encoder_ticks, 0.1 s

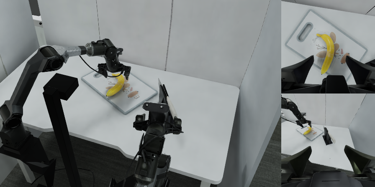R joints 5 0 -29 6 62 -9, 105 -279 260, 88 15 -46, 19 -98 4, 100. L joints -33 129 -109 12 59 -47, 451 47 96, 31 0 -95, 14 -99 4, 100. Camera -589 -472 1029, 69 26 -67, 35 -94 0
2105,2046,1716,2112,2752,1942,100,1671,3515,808,2188,2718,1511,100

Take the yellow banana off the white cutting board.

2105,2046,1716,2112,2752,1942,100,1669,3532,801,2196,2709,1522,81
